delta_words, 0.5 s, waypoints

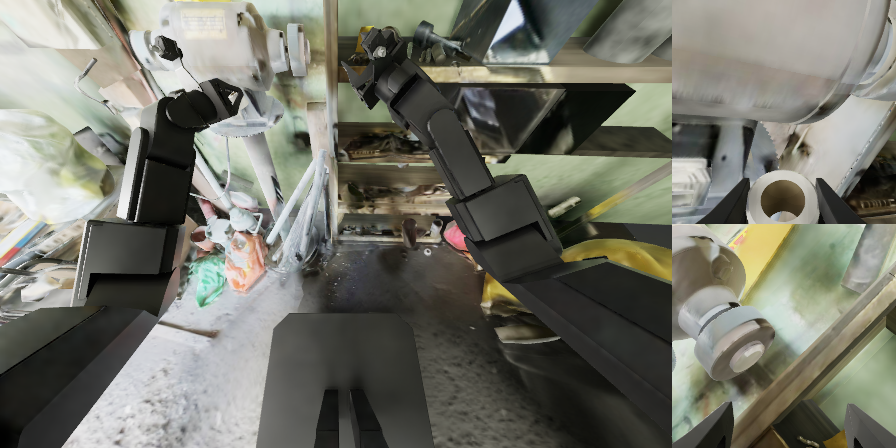R 39 151 487, -62 -21 75, 66 -66 36, 53. L -244 227 491, 33 19 93, 90 -35 -24, 31. Base. Camera 1167, 0 86 51, 100 0 0

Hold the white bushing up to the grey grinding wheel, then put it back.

R right 1 tipaway 0 close 1 L left 10 down 40 away 10 tipaway 1 ccw 14 tipleft 15 close 31
